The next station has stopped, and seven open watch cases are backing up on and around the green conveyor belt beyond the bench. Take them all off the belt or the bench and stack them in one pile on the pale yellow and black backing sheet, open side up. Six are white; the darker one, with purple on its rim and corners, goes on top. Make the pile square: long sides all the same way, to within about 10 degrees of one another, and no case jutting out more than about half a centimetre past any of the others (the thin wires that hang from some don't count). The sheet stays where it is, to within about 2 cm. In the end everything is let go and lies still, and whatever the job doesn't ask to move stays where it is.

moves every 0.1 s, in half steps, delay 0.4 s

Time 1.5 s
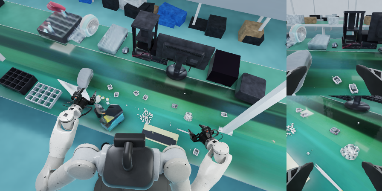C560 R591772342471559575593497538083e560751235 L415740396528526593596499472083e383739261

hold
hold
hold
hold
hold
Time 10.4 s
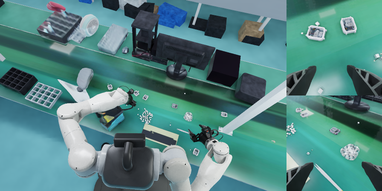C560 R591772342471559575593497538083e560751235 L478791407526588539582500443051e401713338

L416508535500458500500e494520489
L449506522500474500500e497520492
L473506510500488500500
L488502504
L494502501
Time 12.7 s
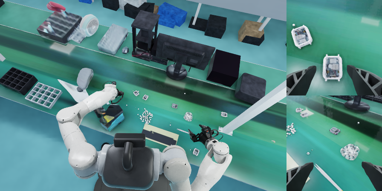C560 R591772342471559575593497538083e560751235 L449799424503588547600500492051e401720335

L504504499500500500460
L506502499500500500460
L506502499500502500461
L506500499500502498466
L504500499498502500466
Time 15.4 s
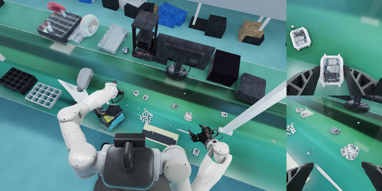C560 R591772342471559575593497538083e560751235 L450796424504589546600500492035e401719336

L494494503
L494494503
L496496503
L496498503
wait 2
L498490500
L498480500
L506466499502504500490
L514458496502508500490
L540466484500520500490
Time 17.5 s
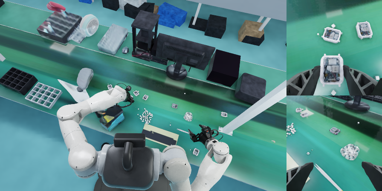C560 R591772342471559575593497538083e560751235 L481790407529588537578501437035e402715338

L587514374500560500490
L583514363498560500490
L579510361498558500490
L565508377500550500490
L555504395500542500490
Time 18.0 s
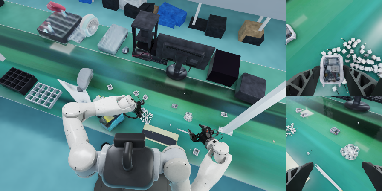C560 R591772342471559575593497538083e560751235 L504795380544588517536501407035e408714341

L531502435500524500490
L517500465500512500490
L504502489e511488504
L503502493e509488505
hold
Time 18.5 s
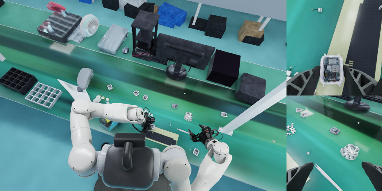C560 R591772342471559575593497538083e560751235 L522797349547588496492500400035e418711346

hold
hold
hold
hold
hold
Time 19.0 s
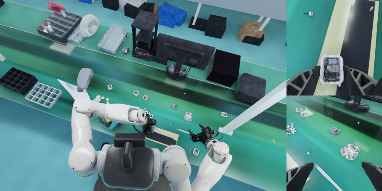C560 R591772342471559575593497538083e560751235 L523797348547588496490500401035e420711346

L505502493
L510504488
L515510480
L519514477498502500490
L515518482e521504503
L511522490e519502503
L504518497
L500514498
L500510500
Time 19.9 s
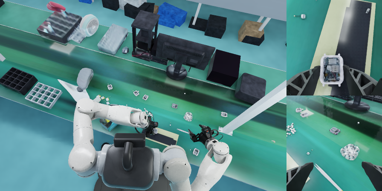C560 R591772342471559575593497538083e560751235 L526800344546588495489500401035e423712347

L500506500
hold
hold
hold
hold
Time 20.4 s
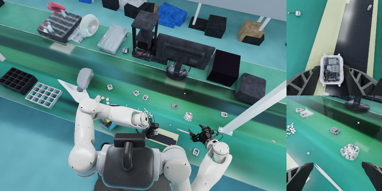C560 R591772342471559575593497538083e560751235 L527802344546589495489500401034e425713347

hold
L500500498500500500518
L500500500500500500518
L500488500500500500516
L500474500
L497452507500498498500
L492440515502494498500
L475448548502480498500
L458462575502468498500e452476491
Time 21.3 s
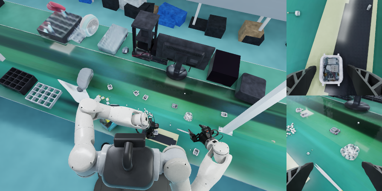C560 R591772342471559575593497538083e560751235 L527801343546589495489500401051e424712347

L437482606502454498500e441486484
L429492622501448496500
L420498629501442496500
L420498627501442496500
L417498621501442496500
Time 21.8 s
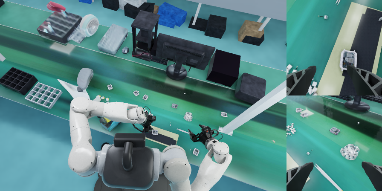C560 R591772342471559575593497538083e560751235 L520791355548588503507500400051e416708346

L414498620504442497500
L411500612504442497500
L408500606504442497500
L403502599504442497500
L405502595504442497500e492534485
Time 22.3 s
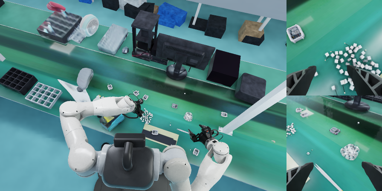C560 R591772342471559575593497538083e560751235 L497790390541586531560500420051e404711340

L400506587504442497500e496538486
L396508580502442498500
L392508574502440500500
L395508572504440499500
L398510563504444499500
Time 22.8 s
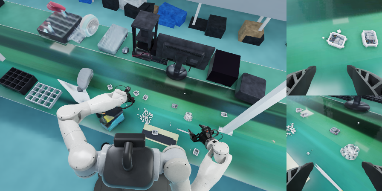C560 R591772342471559575593497538083e560751235 L474791415521584551592500461051e401716337

L394508562504444501500e527530504
L409506552504450501500e531528506
L425510539502458500500
L453506525500474500500
L476502514500488500500
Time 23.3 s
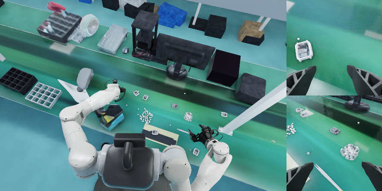C560 R591772342471559575593497538083e560751235 L446793433492581557599501513051e405720337

L493498505
L498496502
L500496502
L500496502
L500496502
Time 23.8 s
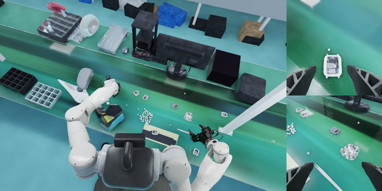C560 R591772342471559575593497538083e560751235 L435795439480581555594501533051e410723339

L500496502
L500496502
hold
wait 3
L501510504
L499520510500498500500
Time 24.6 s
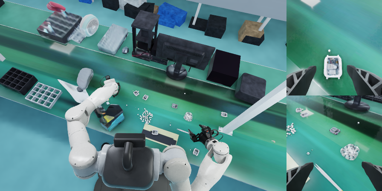C560 R591772342471559575593497538083e560751235 L435794439480581555594500533051e411724339

L497534510
L496542511
L493538507
L494530503
L498520500
L500514498
L502506498500498500460
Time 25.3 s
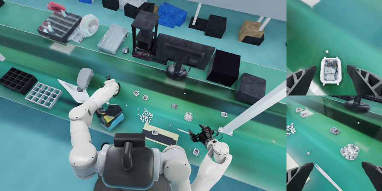C560 R591772342471559575593497538083e560751235 L435801442480581555594500533051e414725340

L502504498500498500460
L502504498500500500461
L502504498500500500466
L502502498500500500466
L502502498498500500466
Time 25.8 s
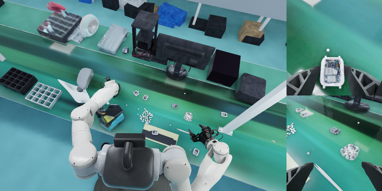C560 R591772342471559575593497538083e560751235 L434803442480581555594500535034e416726340

hold
hold
hold
hold
hold
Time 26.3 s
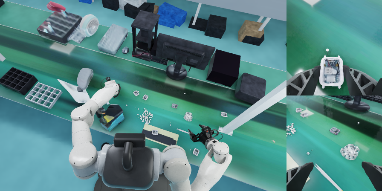C560 R591772342471559575593497538083e560751235 L435803442480581555594500534034e416726340

hold
L498490500
L498478500
L506452499502504500490
L514436496502508500490
L544436483502524500490
L568444470502538500490
L594468452502552500490
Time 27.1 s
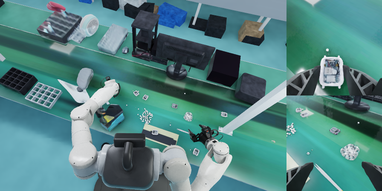C560 R591772342471559575593497538083e560751235 L434801441480582554594501534034e415725340

L611486441502562498490e462506475
L617498428500566498490e468512476
L612498423500564498490
L609498415500564500490
L606498412500566500490
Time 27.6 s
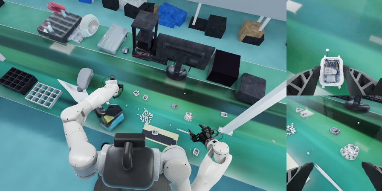C560 R591772342471559575593497538083e560751235 L452789432501581559600501498034e404721337

L601500404500566498490
L596504397500564500490e489498494
L592506385500564500490e495498497
L595508377500564498490
L586510372500564500490
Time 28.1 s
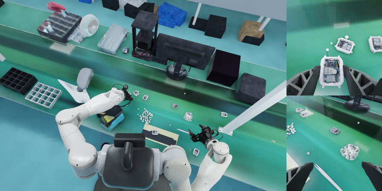C560 R591772342471559575593497538083e560751235 L480789411534581548581500442034e399721333

L588510368500566500490
L587508362500566498490
L582508359500564498490
L569508375500554500490
L557506395500546500490
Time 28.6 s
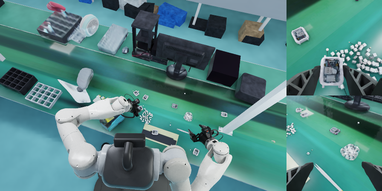C560 R591772342471559575593497538083e560751235 L503792380554581521536500407034e400719335

L535504436500528500490e524508511
L517502467500514500490e512510502
L506500485500506498490
L505498493
L501500494
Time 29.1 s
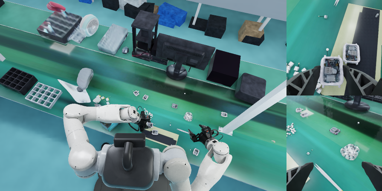C560 R591772342471559575593497538083e560751235 L519794352558581496493501400034e407717340

L499500496
L499500496
L499500496
hold
hold
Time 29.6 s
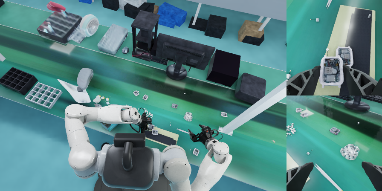C560 R591772342471559575593497538083e560751235 L520794350559581495490501401034e409719340

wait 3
L511502490
L520504483
L532508473
L538512472
L531516475
L520518487500502500490
L510516497
L506512499
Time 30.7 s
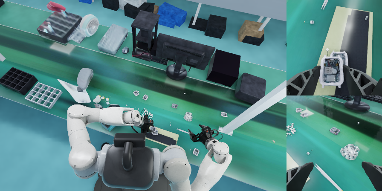C560 R591772342471559575593497538083e560751235 L525796346559581494490501401034e411721341

L502508500
L502504500
hold
hold
hold
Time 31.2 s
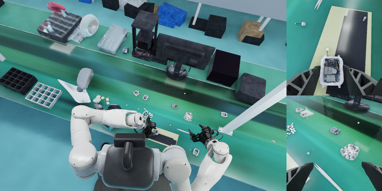C560 R591772342471559575593497538083e560751235 L527799344559581494489500401034e415724341

hold
L502500500500500500518
L500500500500500500518
L500492500500498500516
L500482500
L499468508500498500500
L496460517500494502500
L489470546500480502500
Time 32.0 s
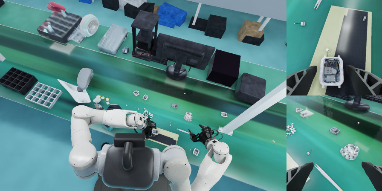C560 R591772342471559575593497538083e560751235 L527800344558581494489500401051e415724341

L482486571500468502500
L470498601501454506500
L467500618499446506500e499508496
L466500626499442506500e506506501
L465500631499442508500
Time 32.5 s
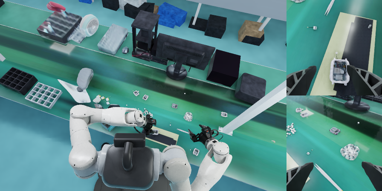C560 R591772342471559575593497538083e560751235 L526793352557582501502500400051e414723341

L468500624497444507500
L464504627497444505500
L466504624497444505500e543496516
L464504625495442505500e554488520
L468498610497452505500
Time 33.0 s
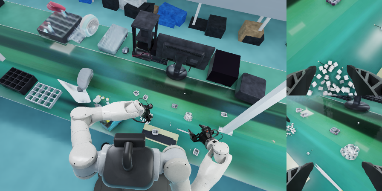C560 R591772342471559575593497538083e560751235 L517793383544585527551500414051e417726340

L471500593497460505500
L480500557498474502500
L489498532500486500500
L494500513e503484508
L501498504e501484508
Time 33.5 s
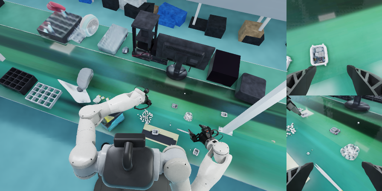C560 R591772342471559575593497538083e560751235 L510795411526588539584500445051e427726343

L498496502
hold
hold
L501508506
L503518510500496500500
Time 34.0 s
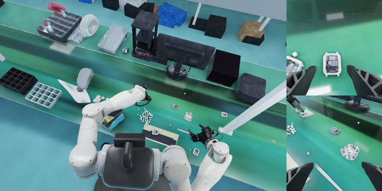C560 R591772342471559575593497538083e560751235 L508795415523588541587500450051e432725344

L506530511
L506538511500496500500
L501536508
L501528504
L500516502e510494503
L500510500e507490505
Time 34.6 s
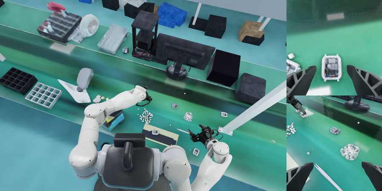C560 R591772342471559575593497538083e560751235 L510800417523588541588500452051e434725344

L500500502500500502460
L500500500500500500460
L498500500500498500461
L498500500500498500466
L500500500500500500466
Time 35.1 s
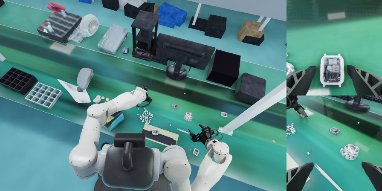C560 R591772342471559575593497538083e560751235 L510804417522588541588500453039e437726344

L502500500500500500466
hold
L500490500
L500480500
L501464496500504500490
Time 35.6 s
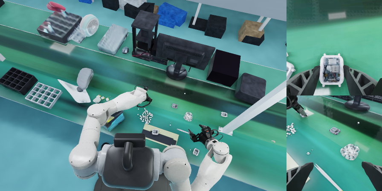C560 R591772342471559575593497538083e560751235 L510804417522588542588500453034e436725344

L502454488500508500490
L507458454500526498490
L515468421502542498490
L520484386500556500490
L526490363500568500490e439462499
L523492355500572500490e447454500
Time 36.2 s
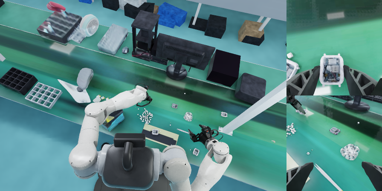C560 R591772342471559575593497538083e560751235 L510797414524589540586500448035e433723345

L521490353500572500490
L521490353500572500490
L519490356500570500490
L515492379500560500490
L512494399500550500490
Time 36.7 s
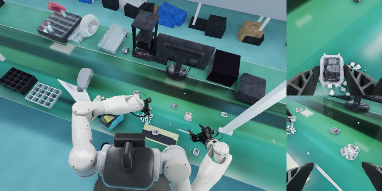C560 R591772342471559575593497538083e560751235 L516793380543588519539500408035e418714345

L509496438500530502490
L506496469500516500490
L503498490500506500490e507482505
L499498496e507486503
hold
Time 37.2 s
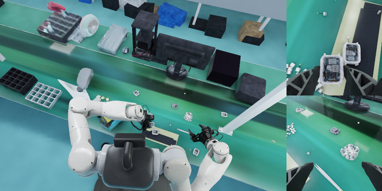C560 R591772342471559575593497538083e560751235 L519792353547588497494500400035e416707346

hold
hold
L509502493
L518506483
L528510472
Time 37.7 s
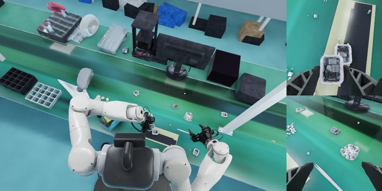C560 R591772342471559575593497538083e560751235 L520791350547588495489500401035e418705347

L534514469
L528518474
L518520485e525504504
L508516497e517496504
L502512502
L501508504
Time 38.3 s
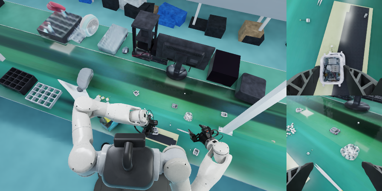C560 R591772342471559575593497538083e560751235 L525794345547588495489500401035e422708347

L502506500
hold
hold
hold
hold
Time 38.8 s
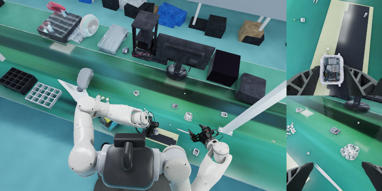C560 R591772342471559575593497538083e561750235 L527797344547588495489500401035e425708348

Re514480482
Re528458468
R499504496e535448463
R497506494e535444465
R497506496e536442468
R497506496e536440472
R497506494e535438477
